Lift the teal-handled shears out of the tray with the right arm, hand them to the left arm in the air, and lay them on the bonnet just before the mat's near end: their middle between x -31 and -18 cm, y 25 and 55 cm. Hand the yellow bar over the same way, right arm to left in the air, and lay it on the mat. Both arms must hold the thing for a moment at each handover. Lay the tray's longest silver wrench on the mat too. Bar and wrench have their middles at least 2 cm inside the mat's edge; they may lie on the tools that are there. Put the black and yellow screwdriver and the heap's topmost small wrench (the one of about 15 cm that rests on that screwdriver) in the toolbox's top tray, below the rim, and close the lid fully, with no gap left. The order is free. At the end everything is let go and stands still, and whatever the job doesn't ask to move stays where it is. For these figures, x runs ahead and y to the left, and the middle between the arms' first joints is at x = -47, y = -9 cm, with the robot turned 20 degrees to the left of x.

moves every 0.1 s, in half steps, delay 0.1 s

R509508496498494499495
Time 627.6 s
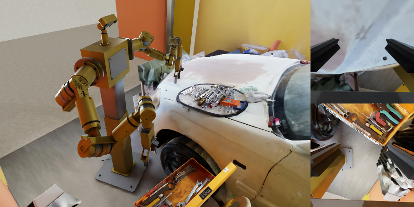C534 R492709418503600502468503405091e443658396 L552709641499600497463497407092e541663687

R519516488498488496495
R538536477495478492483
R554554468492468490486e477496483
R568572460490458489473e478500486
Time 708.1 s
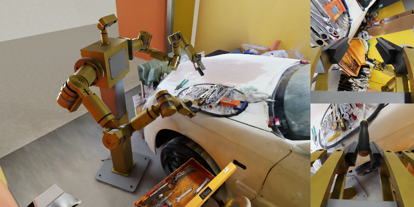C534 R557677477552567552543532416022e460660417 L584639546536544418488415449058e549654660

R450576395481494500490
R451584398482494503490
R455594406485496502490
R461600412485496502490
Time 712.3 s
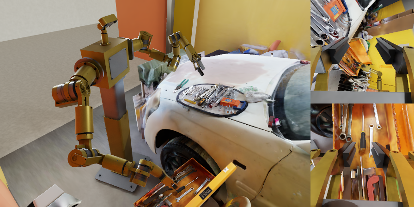C534 R530758413543587524556496417039e423678399 L584639546536544418488415449058e548656658

R493374451464496508506
R512376436464498505524
R522384424465498506522
R533394417468498506528
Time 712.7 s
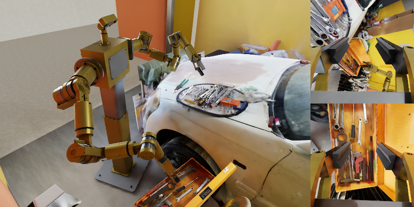C534 R527735401535594502558480421062e430665393 L584639546536544418488415449058e548656658

R541404412471500505517
R544430419476500504510
R549450427483500501500
R552486429492500502500
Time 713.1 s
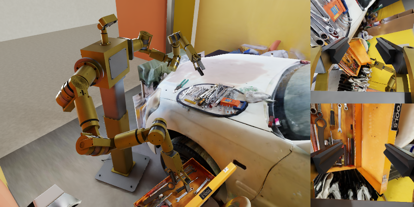C534 R534720382530594482560467427083e443654395 L584639546536544418488415449058e548656658

R558510430
R548526450
R537532467
R524534484
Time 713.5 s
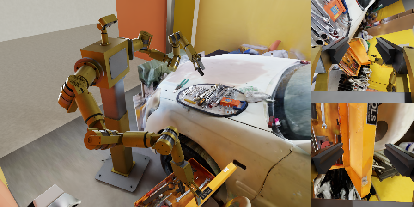C534 R543723368529594480561466428083e451649399 L584639546536544418488415449058e548656658

R515530495
R507516500
R502504501
hold
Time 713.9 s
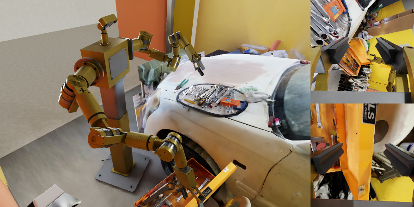C534 R546727367529594481560467428083e454648402 L584639546536544418488415449058e548656658

hold
R506514499
R509526496
R513542494498500499500
R520554491
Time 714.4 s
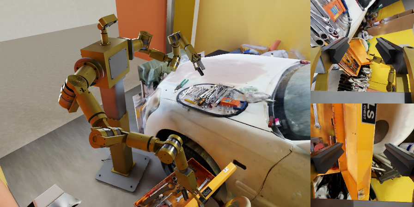C534 R548731365529593480560466428083e455649403 L584639546536544418488415449058e548656658

R507546504
R495530518
R475512532497500498500
R457502546
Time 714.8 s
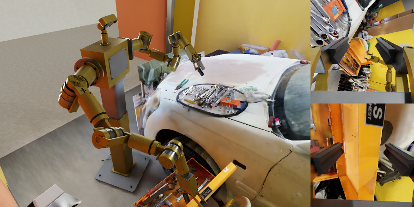C534 R549737367531593479559464428083e454652404 L584639546536544418488415449058e548656658

R444504548494498498500
R447498550490498496500
R444502552490496496500
R443506554490498496500
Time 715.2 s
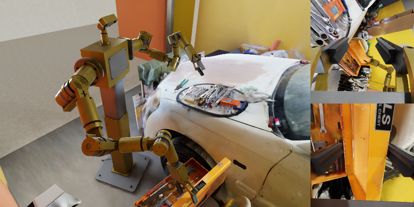C534 R541735378535590475557458429086e442661398 L584639546536544418488415449058e548656658

R442512551489500495500
R445516553488498493500
R447524554483496489500
R449530555478496486500
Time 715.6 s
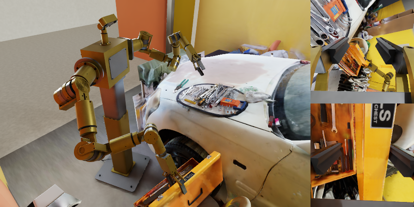C534 R531736390540586468554450432086e431668395 L584639546536544418488415449058e548656658

R451536555481496486500
R454540554482498487500
R457542549481498486500
R463546552482496487500e467546534
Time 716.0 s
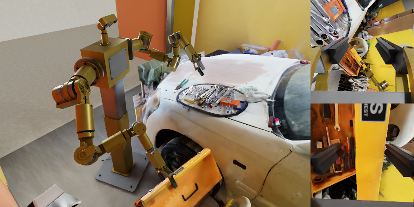C534 R522742398550574455547434442085e422677399 L584639546536544418488415449058e548656658

R463550548484498488500e467544538
R468548539482498487500
R470554540484498488500
R468560539486498491500
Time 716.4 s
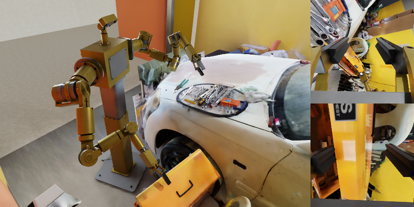C534 R516750405558561446539421452085e414686407 L584639546536544418488415449058e548656658

R473556532490498494500e475532543
R478550527492498495500e484524537
R484536521493498496500
R483530520497500498500
